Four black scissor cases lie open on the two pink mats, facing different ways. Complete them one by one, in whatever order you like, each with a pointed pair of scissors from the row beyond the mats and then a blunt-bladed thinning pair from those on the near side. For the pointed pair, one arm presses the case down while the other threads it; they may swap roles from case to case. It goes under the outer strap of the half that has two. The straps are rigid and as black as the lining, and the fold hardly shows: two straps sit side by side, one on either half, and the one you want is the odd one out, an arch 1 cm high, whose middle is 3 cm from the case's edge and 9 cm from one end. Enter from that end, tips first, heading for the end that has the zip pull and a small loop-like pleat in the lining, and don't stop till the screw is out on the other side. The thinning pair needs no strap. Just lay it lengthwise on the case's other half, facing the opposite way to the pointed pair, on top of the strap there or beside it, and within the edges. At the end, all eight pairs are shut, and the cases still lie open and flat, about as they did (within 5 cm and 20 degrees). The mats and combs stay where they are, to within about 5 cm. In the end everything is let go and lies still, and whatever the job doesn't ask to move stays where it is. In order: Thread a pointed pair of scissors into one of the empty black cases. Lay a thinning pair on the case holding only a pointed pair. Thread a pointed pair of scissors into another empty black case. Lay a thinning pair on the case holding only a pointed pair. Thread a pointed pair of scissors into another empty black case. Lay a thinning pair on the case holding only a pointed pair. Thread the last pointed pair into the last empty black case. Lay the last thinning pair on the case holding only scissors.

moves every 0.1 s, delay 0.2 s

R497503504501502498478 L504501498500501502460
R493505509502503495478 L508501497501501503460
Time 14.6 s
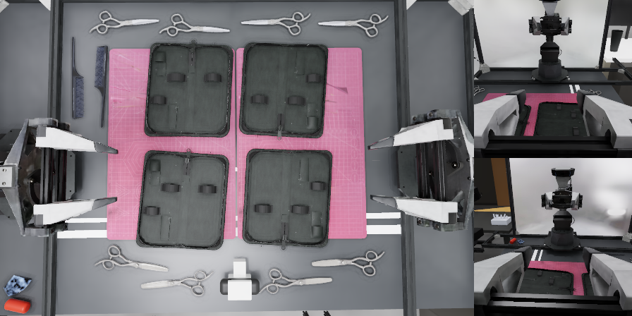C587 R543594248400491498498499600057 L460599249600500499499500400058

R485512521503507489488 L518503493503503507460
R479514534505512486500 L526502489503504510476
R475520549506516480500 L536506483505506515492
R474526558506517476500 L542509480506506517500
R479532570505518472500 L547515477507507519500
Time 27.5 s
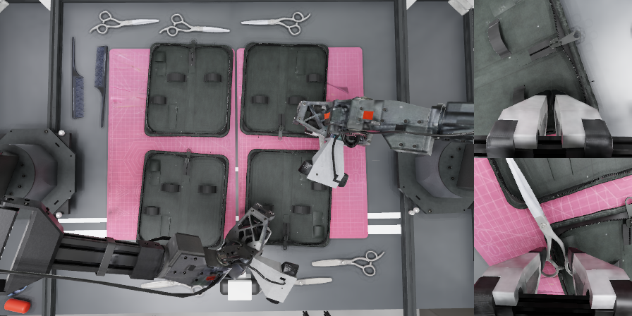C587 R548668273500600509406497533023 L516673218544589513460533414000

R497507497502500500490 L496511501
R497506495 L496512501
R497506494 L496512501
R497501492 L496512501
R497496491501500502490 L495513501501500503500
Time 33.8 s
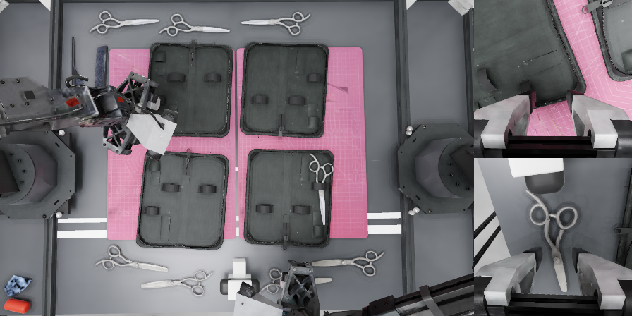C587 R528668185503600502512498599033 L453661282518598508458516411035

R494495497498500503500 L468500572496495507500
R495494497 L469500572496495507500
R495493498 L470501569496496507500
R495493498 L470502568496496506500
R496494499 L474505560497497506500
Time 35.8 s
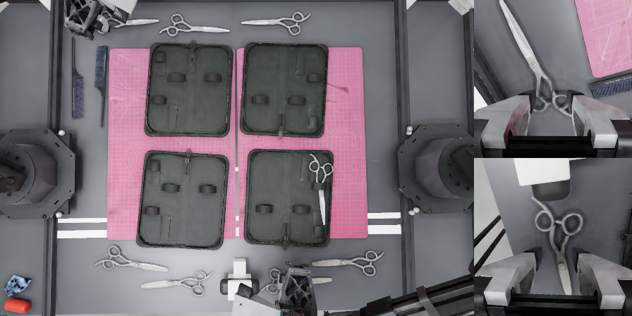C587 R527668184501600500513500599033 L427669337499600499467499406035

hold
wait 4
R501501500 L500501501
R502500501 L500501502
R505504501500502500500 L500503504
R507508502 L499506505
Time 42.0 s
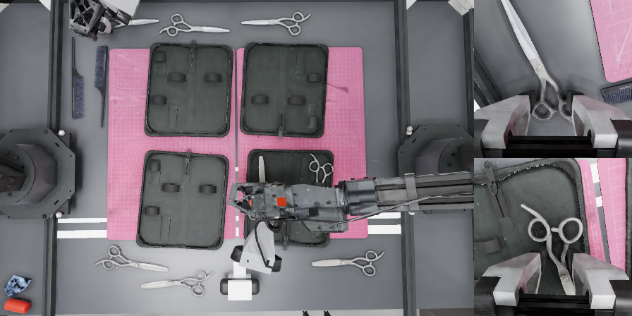C587 R515668230498599489403501525023 L426675340500600499467499406035

R503502500
R504503500
R503502500
R503502501
R502502500
hold
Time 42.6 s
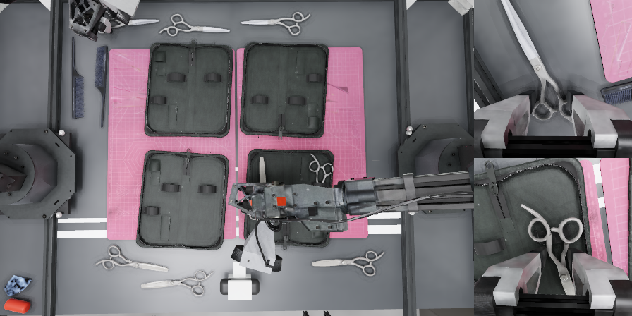C587 R515669230499599488403502525023 L426675340500600499467499406035

hold
hold
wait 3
L500500499499500501465
L500500500500500501465
L500500501500500500476
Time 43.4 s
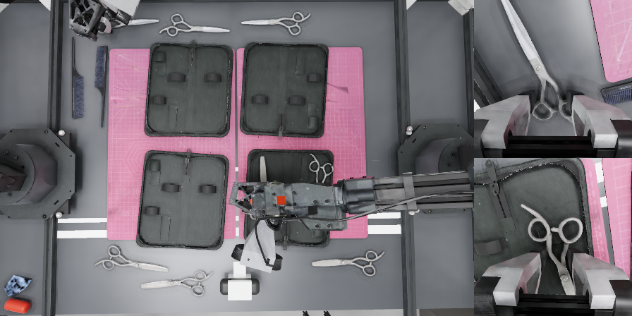C587 R515669230500599488403503525023 L426675339499600499467498406024

L501500501500500500477
L500500501500499500477
R499499500500500500514 L503490505502500499490
R500500499500500500511 L505480510504500498490
R499499499500500500509 L507471507504499498490
R499498500 L508464504504499498490
R499492499 L510465487502493499490
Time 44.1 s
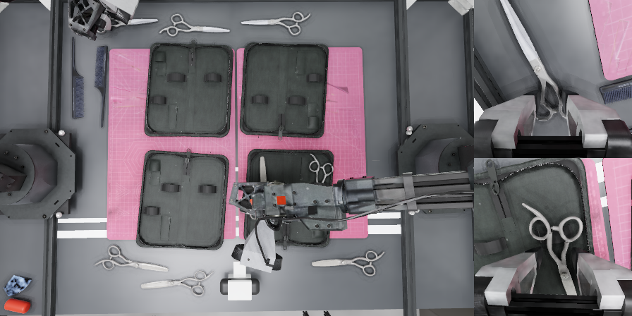C587 R516669230500599488403503525032 L426674340499600499467498406024

R499486499 L511467473501487500490
R497479506499504500500 L516475457500480501490
R495473512499507501500 L520483447500475501490
R494474526497517501467 L524490437500469500490
R494478538496524501467 L526494430499466500490
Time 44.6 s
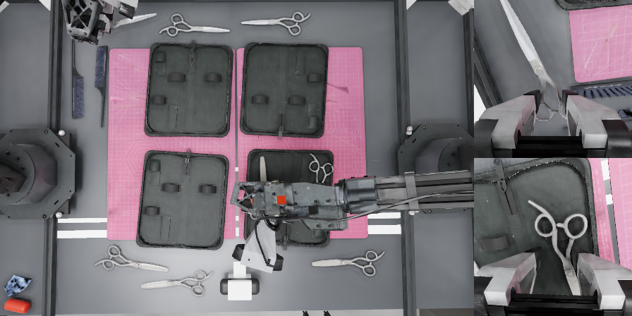C587 R517667231503599488404506526033 L430663330498600499488499401024

R494484553494532500481 L527497427499464500490
R495488562493538500500 L527498425498463500490
R497492569492542500500 L526499425498463500490
R498493573491544501500 L526498425498463500490
R496493574491544502500 L525499427498464500490
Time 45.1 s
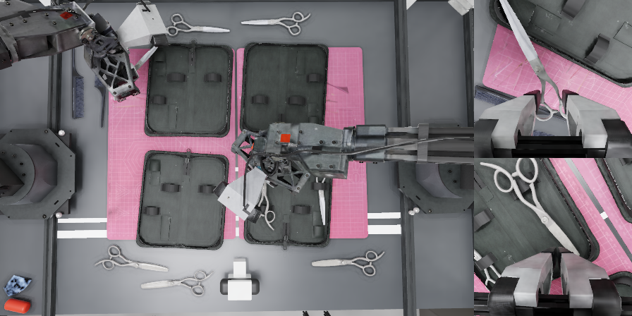C587 R515662251499598480424512564000 L441661299496600496547498412024

R494495573491544502500 L524500428497465500490
R484495573492544504500 L520505437497470500490
R477496574492544506500 L517510444497473501490
R470497572493542507500 L512512458498480501490
R466497570495539507500 L508514469499486501490
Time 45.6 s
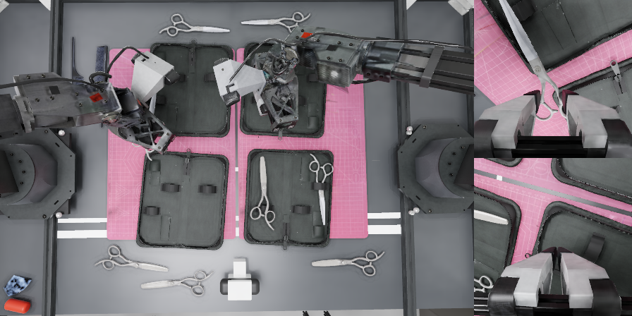C587 R513661284481594474483523596000 L452661269498600492588497452024

R462499560497533507500 L504514484499493501490
R460501551498528507500 L501513493
R461505535499519506500 L498510498
R462507524500513505500 L498507499
R466508513501506503500 L498505499
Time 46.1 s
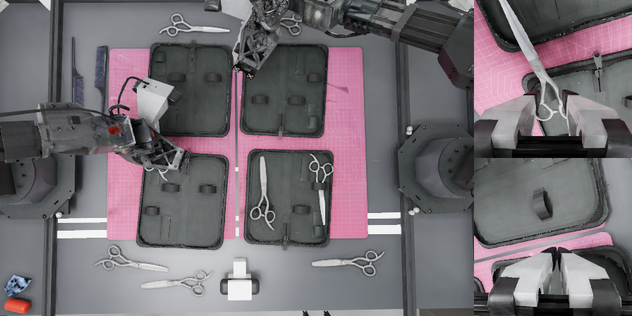C587 R500664310462591482533531589000 L456666259499600490594497467024

R469507505502502503500 L498504499
R475506499 L497503498
R481505497 L497502498
R486503498 L497502499
R490502499
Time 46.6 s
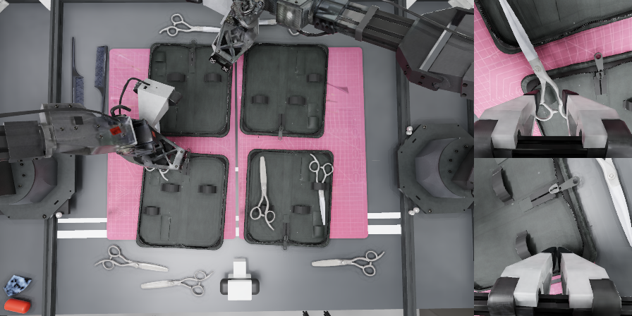C587 R490671315459590485540533586000 L456667259499599490594497467024

R492502499
R493506497
R495508498
R497510497
R499510496
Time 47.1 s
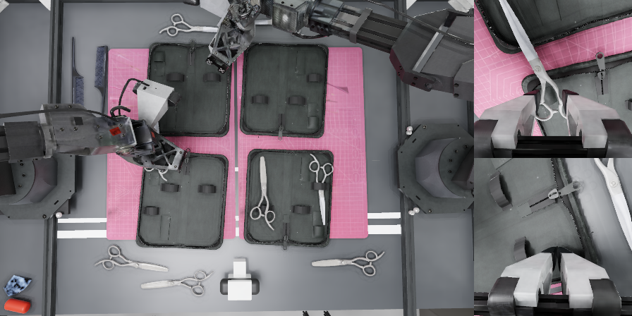C587 R487672316457589486540533586000 L455668259499599490594498467024

R499511496
R499510495 L500501502
R500510495 L499500503
R500510496 L499500503
R500510496 L500499503
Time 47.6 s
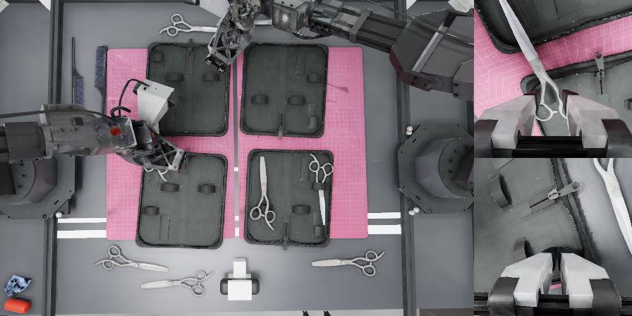C587 R487672316455589487539533586000 L455668259499599490594498467024

R500510495 L500499503
R500510495 L500499503
R500510495 L500499502
R500509495
R500509496
R500509495
R499509495 L501501502
R500509495 L501501503500499499490
R500510495 L501503502
R500509495 L501506500
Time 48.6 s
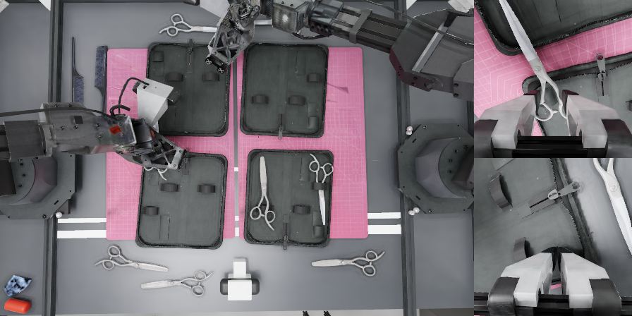C587 R487672316455588487539533586000 L455668260499599490594498467024

R500509495 L501507499499500500490
R500509495 L500508499
R500509495 L500507501
R500510495 L499506503499499500490
R499509495 L503502507
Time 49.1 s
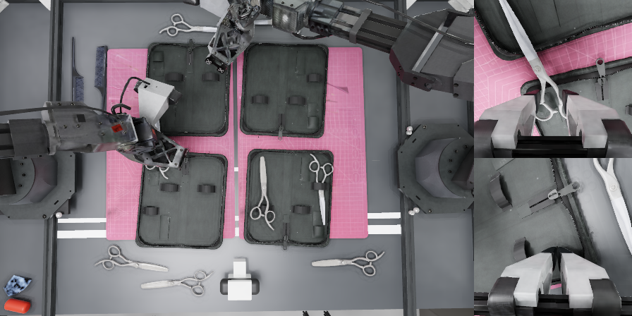C587 R487672316455588487539533586000 L455670260500599489594497467024

R500510495 L507500511500500499490
R500510495 L506499513
R500510495 L506498515
R500510495 L504499516
R500510495 L504500517501499499490
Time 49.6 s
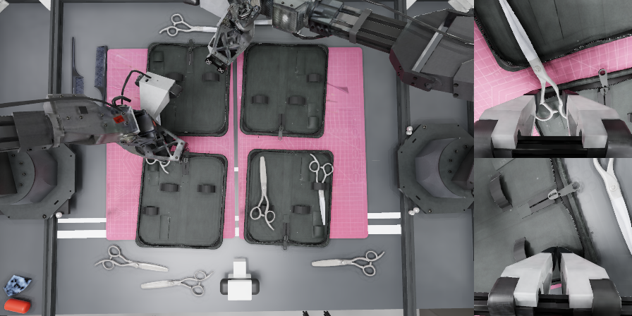C587 R487672316455588487539533586000 L455670264500599489594497467024

R500510495 L504500519502500499490
R500510495 L504500520503500499490
R500510496 L504500522503500498490
R500510495 L504501522503500499490
R500510495 L504502523505499499490
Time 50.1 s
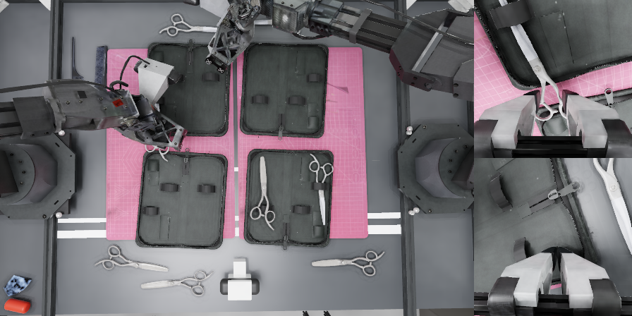C587 R487672316455588487539533586000 L455671272500600491594497467024

R500510495 L505502522506499499490
R500510495 L504501522505499499490
R500510495 L505500522503500499490
R500510495 L504500521
R500510495 L504499520
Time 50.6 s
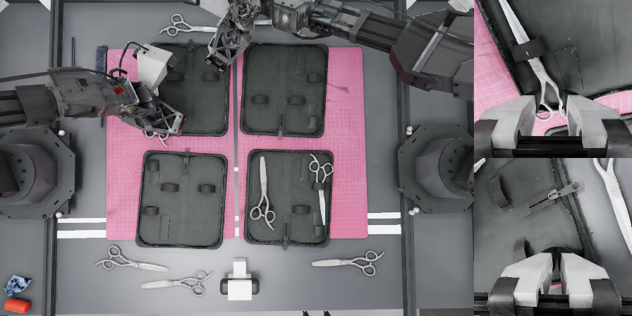C587 R487672316455588487539533586000 L454672280499600496594500467024

R500510494 L504497519
R500510494 L504497517
R500510494 L504497514
R500510494 L505497512
R500509494 L506497510
